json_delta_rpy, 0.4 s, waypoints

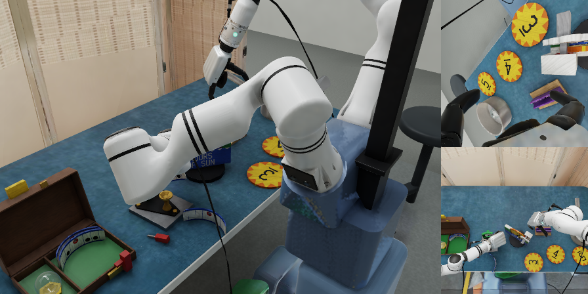R 405 -162 234, -41 -36 -84, 57 62 -54, 96, tips -1 73 142, -9 154 157, -18 81 95, -35 85 84, -51 84 72. L 399 94 90, 26 15 -95, 28 -96 -7, 2, tips -1 95 114, 20 103 151, 26 76 99, 42 76 86, 54 81 69. Camera -267 719 762, 53 -65 -55, -77 -63 0

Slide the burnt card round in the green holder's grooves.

{"right": {"position": {"x": 0.7, "y": -0.6, "z": 0.8}, "rotation": {"roll": 0.1, "pitch": 0.0, "yaw": 0.0}, "grip": 1.00, "thumb": {"thumb_x": 0.0, "thumb_y": 0.6, "thumb_z": -0.3}, "index": {"index_x": -0.1, "index_y": -0.7, "index_z": 0.1}}, "left": {"position": {"x": -8.5, "y": -1.1, "z": 2.9}, "rotation": {"roll": -2.5, "pitch": -0.2, "yaw": -6.0}, "grip": 0.00}}
